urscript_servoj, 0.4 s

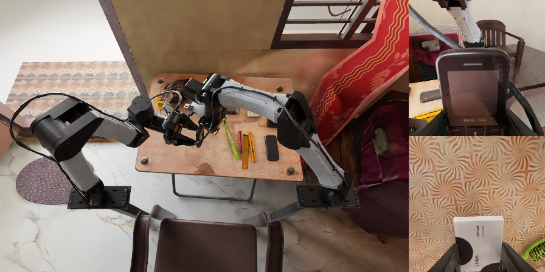R joints 57 140 124 -74 -1 -3, 258 -1 44, -1 1 -100, 87 -50 -1, 33. L joints -40 103 32 70 70 1, 165 54 171, -34 -94 -1, -94 34 1, 45. Camera -151 22 843, 42 1 -91, 0 -100 -1
servoj([0.9945, 2.4476, 2.1723, -1.2901, -0.0130, -0.0609]) # right
rq_move(169) # right
servoj([-0.7000, 1.8020, 0.5637, 1.2162, 1.2163, 0.0101]) # left
rq_move(138) # left

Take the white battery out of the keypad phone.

servoj([0.9929, 2.4571, 2.1069, -1.2347, 0.0024, -0.0624]) # right
rq_move(184) # right
rq_move(168) # left
